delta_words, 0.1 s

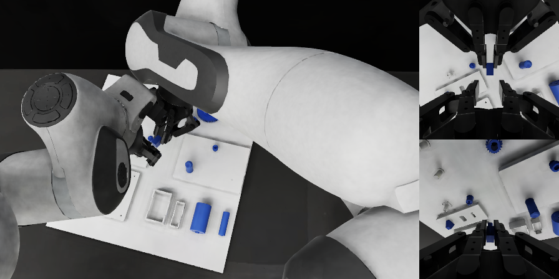R -96 729 312, -32 86 -39, 76 0 -64, 11. L -130 706 275, 17 97 20, 77 0 -64, 30. Camera 822, 0 93 38, 100 0 0

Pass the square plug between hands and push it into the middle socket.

R left 2 down 1 away 2 tipaway 0 close 11 L left 1 up 2 away 2 tipaway 0 open 1
